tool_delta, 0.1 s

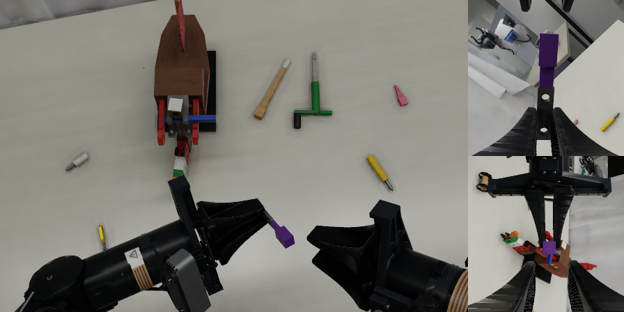R 94 535 86, -75 51 42, -21 -79 58, 25. L 22 591 134, 91 6 41, 20 79 -58, 12. Camera 904, 0 94 33, 100 0 0

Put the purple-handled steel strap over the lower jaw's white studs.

R500500500500500500499 L503499503500502499488
